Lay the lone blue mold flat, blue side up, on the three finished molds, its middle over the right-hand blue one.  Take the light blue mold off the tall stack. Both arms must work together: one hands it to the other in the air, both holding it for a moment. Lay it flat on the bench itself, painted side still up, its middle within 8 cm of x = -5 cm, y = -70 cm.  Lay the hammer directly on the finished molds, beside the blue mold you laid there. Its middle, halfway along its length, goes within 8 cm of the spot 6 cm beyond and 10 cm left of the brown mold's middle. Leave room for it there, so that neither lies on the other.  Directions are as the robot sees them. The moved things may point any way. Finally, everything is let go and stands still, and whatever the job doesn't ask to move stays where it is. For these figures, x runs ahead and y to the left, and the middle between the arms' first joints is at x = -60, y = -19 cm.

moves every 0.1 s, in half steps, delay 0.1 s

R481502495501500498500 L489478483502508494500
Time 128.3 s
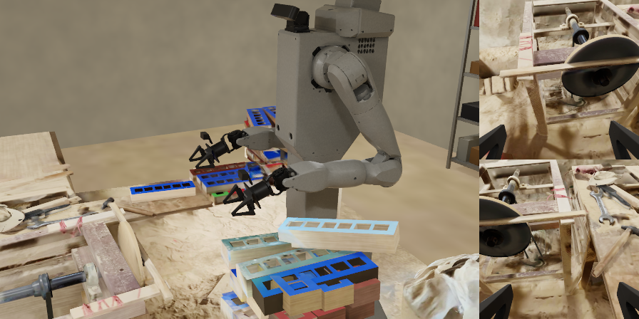C520 R451692763415539465463502593089e599679815 L491693654413539471467498594089e637679710

R460504492500500494500 L477458468502516488500
R447502487500500494500 L470436455500518487500
R443498486500500494500 L464428453500518489500
R447502489501502492500 L465436462502520488500
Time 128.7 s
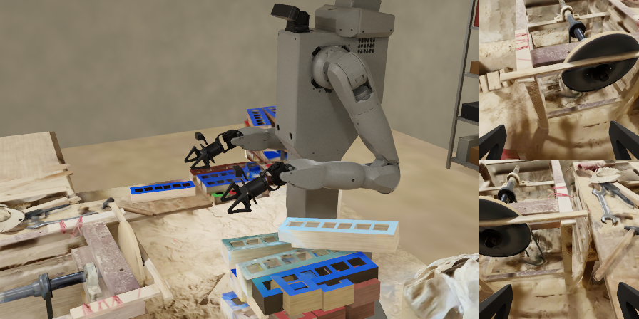C520 R444693761417543465462502592089e592682813 L487685646415548480477499597089e631682697

R448504490498502493500 L469440461502520488500
R447502487498500493500e437518492 L468440459500520487500
R447504487501500492500e434516493 L470440455501520485500
R446502491502500494500 L469442457500520487500e505410229
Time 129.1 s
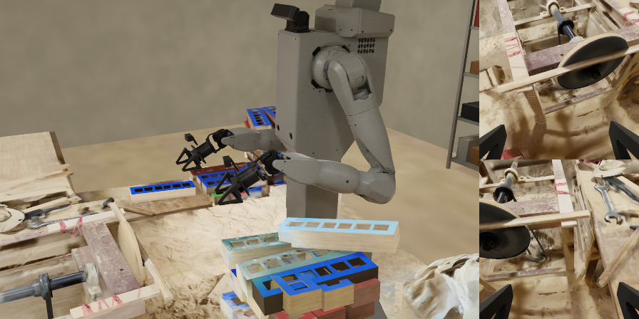C520 R435695759420548464461504592089e581685810 L480673640417554491488498599089e624682677

R445498488500502494500 L473442452502522482500e509366188
R448502485499502491500 L469436444503528474500e495326164
R448502485500500494500 L464420429502532471500e475290148
R448500485500500494500 L456402416502536467500e457252138
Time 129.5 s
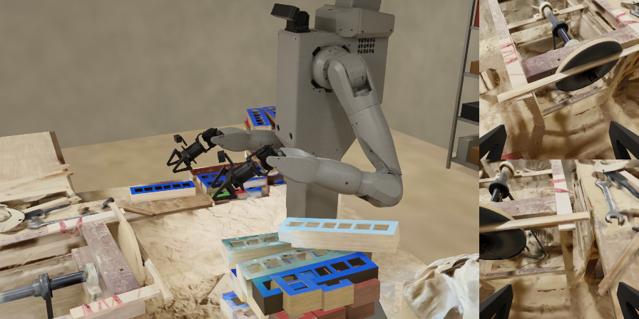C520 R425695757422551465462505592089e570687808 L478670638417556498495497600089e623676656

R449504488501500492500 L455390403503538463500e444212135
R465500491 L463402408503532463500e450216169
R467498490499500496500 L462392395502534460500e440200185
R481502495e473500505 L471400398500528464500e448208217
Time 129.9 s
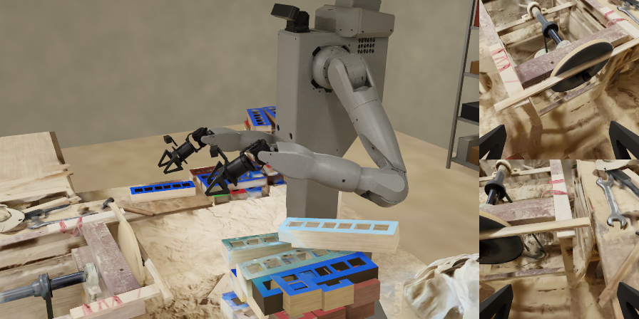C520 R418695755424554465462506592089e560688806 L473665637420560507505496600089e620665635

R470506494499502496500e461500503 L471388381500530460500e440194233
R475502497 L480398384498524463500e451208265
R484498498 L487406389499518468500e462224295
R477500492499500496500 L488394376500520466500e456228316
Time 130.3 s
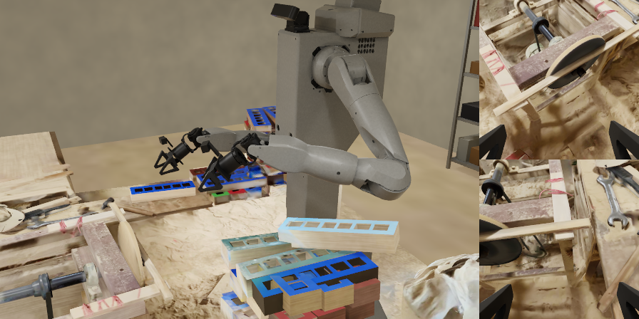C520 R413696754424555465462507592089e555688806 L470660634426566514514495599089e615650618

R481504493 L493404385498516470500e467250345
R469502491500500494500 L492396376498516470500e459262366
R477498492 L497404384498512476500e471290392
R467500490499500496500e457496501 L502398377499514474500e474296408
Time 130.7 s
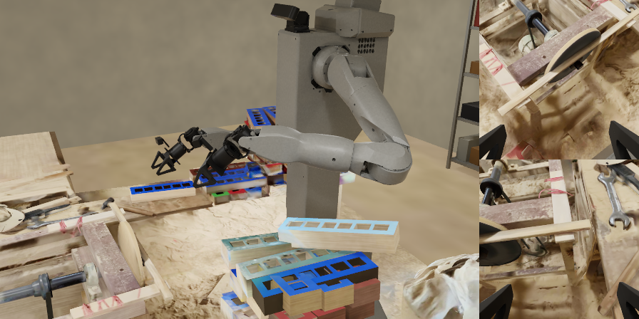C520 R410697753426558465462508592089e551688806 L467654628433572520522493597089e610633604

R477500492e469496508 L507412392499512478500e484324426
R468506495502502494500 L511402383500516477500e482324434
R460502492500502494500 L515398378501518475500e479322441
R469500493 L515408388499514478500e485344452
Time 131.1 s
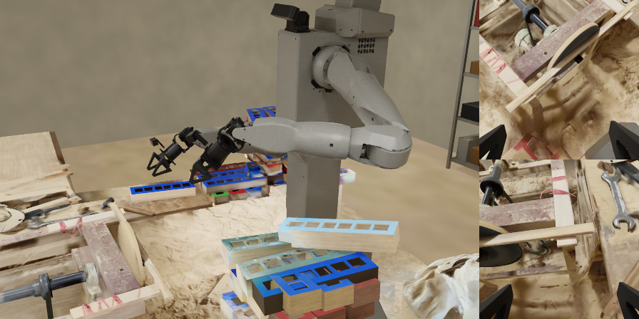C520 R405698751429561465462509592089e544687806 L466649623439576524528492596089e607620598

R455496488499500496500e446492495 L529404379500516477500e494346457
R469500491e458492504 L530412388499514480500e500362464
R453508494503500492500 L542406373497516478500e505364468
R466498494 L541414383499512480500e510378474
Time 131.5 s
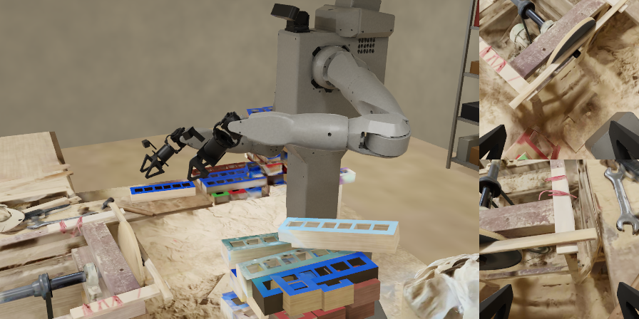C520 R399699749431562464461510592089e536686804 L466645619444578527533491594089e605611595

R453502489501502492500 L556414376499512480500e521386478
R467496490 L553424389498510482500e523400483
R454504487501500492500e443484498 L566424383498510482500e533406486
R440502483502498490500e425476500 L581430383497510484500e548412490
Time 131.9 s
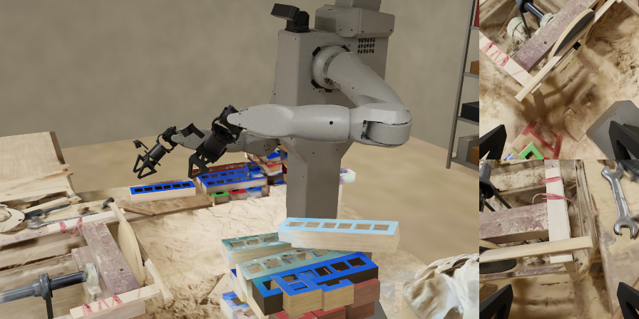C520 R391699747433565464462512592089e526683803 L469640612450581529537490592089e606602593

R426510488505498487500 L595436386495510485500e562418495
R416498503504500489500 L604446391493508489500e577422500
R418500504505498487500 L605458404492504493500e585432505
R430512522509494480500e382430574 L598472425492500497500e585442512
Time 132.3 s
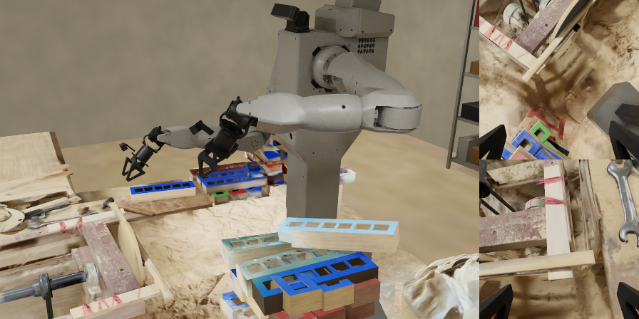C520 R378702745441572464461514591089e512676805 L483635598457585529542490590089e614593592

R436518547515492478500e378412600 L582486449494500500500
R447518581518492479500e387402618 L567492467495500502500
R457528606523492477500e391388629 L562502482496502501500
R474528618523490477500e406382636 L566510482
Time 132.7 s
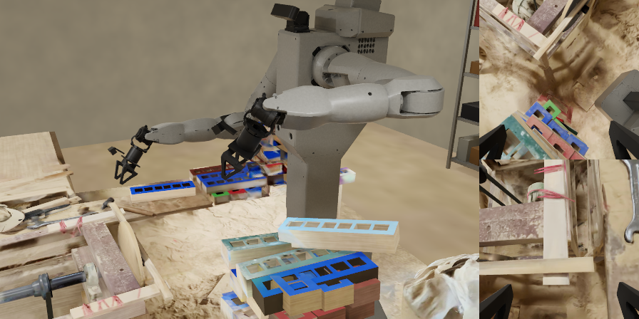C520 R373707748452580465457513589089e496665817 L497632589456586525541495591089e627584595

R486524625523488477500e419380630 L570514478497500497500e556450521
R496524635525490479500e433382625 L571512475496500499500e556444522
R501524643525492479500e445388616 L577516475496500499500e559440526
R507520645523496483500e459396606 L589524473495500496500e563438531
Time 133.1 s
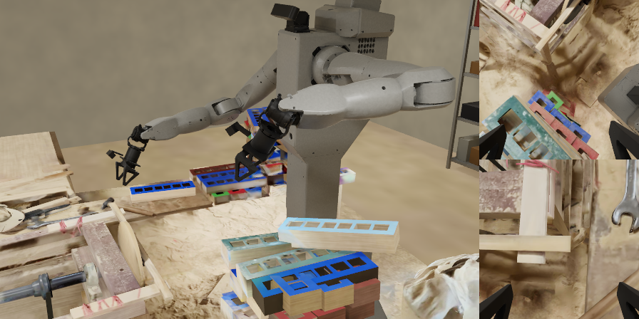C520 R375713760464588470451510587089e487652833 L506632585454586523543498590089e636577598

R510516636521498484500e471408592 L593524466496498494500
R513510622517500487500e483424577 L580514467494498498500
R510504601515502493500 L567506473
R510498578512502496500 L565506479496500501500
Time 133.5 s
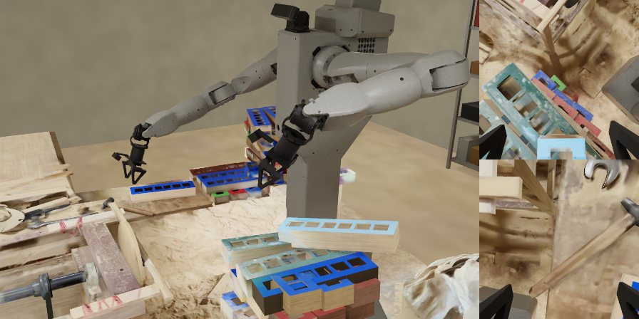C520 R379718783473594481451504587089e483639847 L522636578456588519542501591089e646568604

R525508560511502493500e501464539 L566506477496500499500
R534514553511504493500 L567508480496500499500
R525506560510506497500 L566506475496498501500
R525504560510506497500 L567506473494498500500
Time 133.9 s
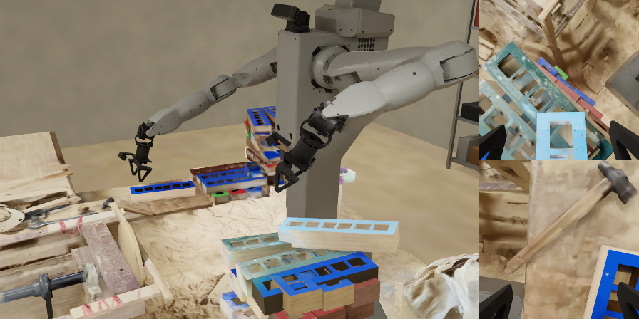C520 R385720793477596487453500588089e485633855 L534638574455588517542504591089e653563609

R533514567510508495500e513472541 L568506476
R538516565511508498500 L565506479496500499500
R534510559509510499500 L566506477496500501500
R533508557509510499500 L566506475496500501500e521464529
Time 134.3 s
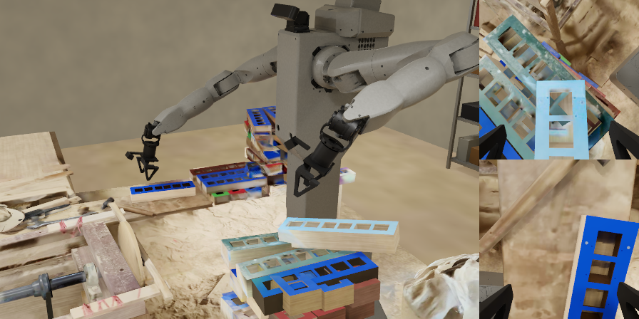C520 R392723807479598495458495591089e489629863 L546639570455588514543507590089e659557615

R536514560510510497500e514474533 L567504473496500499500e519464528
R539518561510508497500e512470532 L570508472494498498500
R533510561510508497500 L567508473
R517496557508510501500 L568508476496500499500
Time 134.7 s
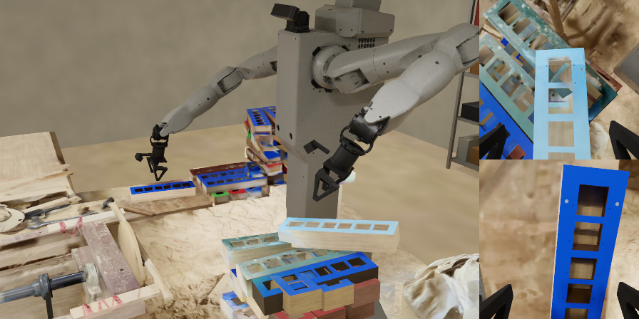C520 R401728819482598503463490593089e493625869 L558641565455589511543510590089e663552620

R528506557509510499500 L565504473494500500500
R524510534506506500500 L540502485
R525522526505504498500e501486509 L535502485
R519528524505504498500e495488502 L537508486
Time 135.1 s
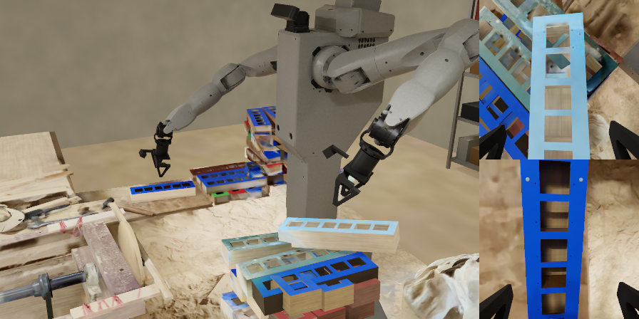C520 R406730829482598509469486594089e495623873 L568642561455589508542513590089e666550623

R510520521 L537508486498500499500
R486498508 L524506494
R489506502 L514508497
R492516499 L507514498
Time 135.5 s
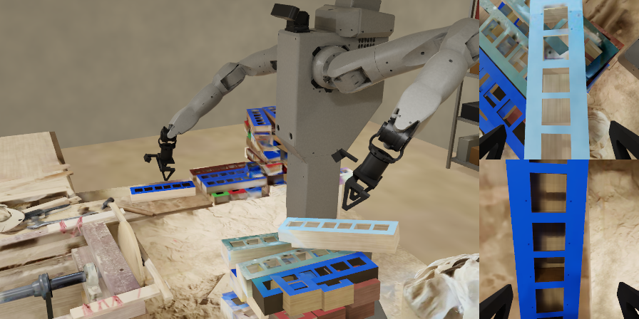C520 R409734831484598510469485594089e495622873 L573644559455589508543513589089e667550624

R494520498 L508518496
R495520490e484500486 L507518498
R498518489e482498485 L504516499
R492512493 L502514501
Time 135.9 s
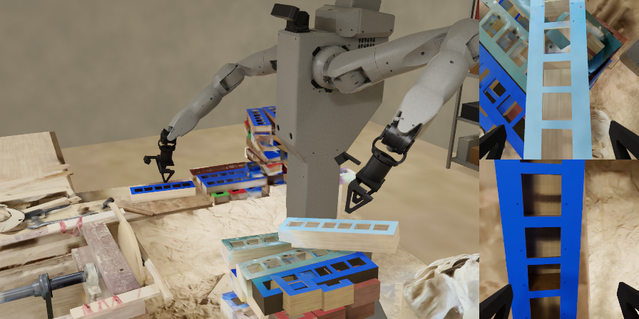C520 R411740833485598511469484594089e494623872 L575646558455589507542514589089e667550624

R477498487 L504514499
R486506491 L505514498
R495508492 L502510501
R495502492 L499504502
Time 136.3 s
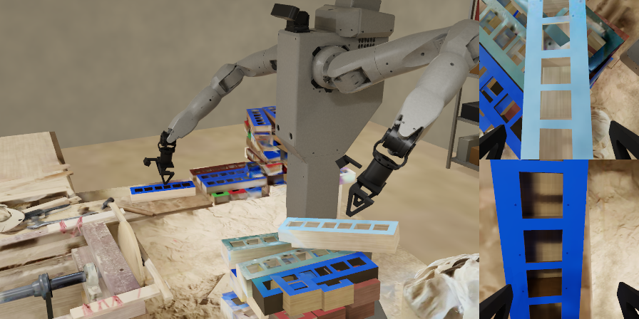C520 R408739832483598510470485594089e493623871 L575648557455589507542514590089e667551624

R495498492
R496498494
R496498494
R496498494
R498500495
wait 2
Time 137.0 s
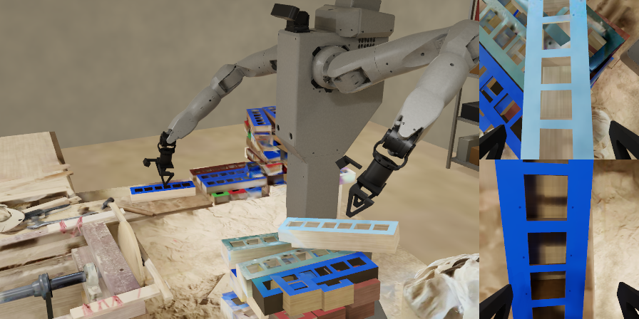C520 R408740831483598510469486594089e493624871 L575648557455589507542514590089e667551624

hold
hold
R499506485503502497500 L501514496
R502510471506504496500 L501524492
R503512463 L499526491
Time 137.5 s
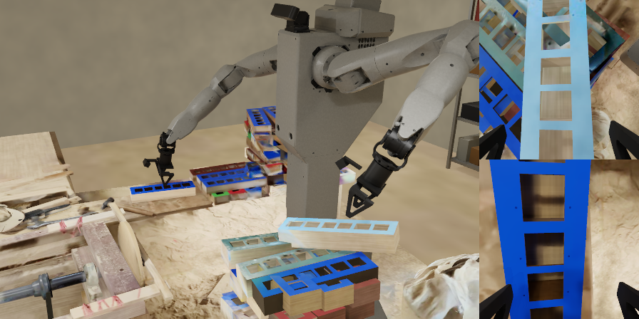C520 R407741831484598514471482594089e492625869 L576650557455589508542514590089e667551623

R503512469 L500522494
R502510490 L503520497
R502508501e488490493 L503518497
R500506506e487486495 L505518498
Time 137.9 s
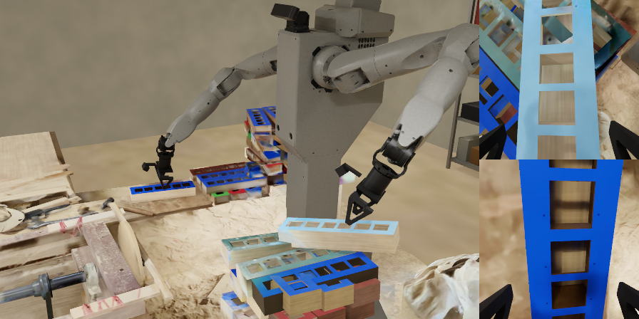C520 R408743826485598513470483594089e490626866 L576654556455589508542514590089e666553622

R492500499 L503516497
R481492493 L503516497
R491500497 L503516497
R499504496 L503512499
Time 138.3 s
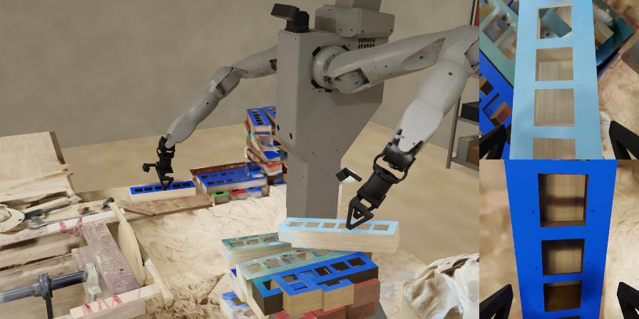C520 R408744827485598513471483594089e489625866 L576657556455589508542514590089e665554621

R499502496 L503506499
hold
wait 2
R501506498 L503514497
R501512496 L505526493
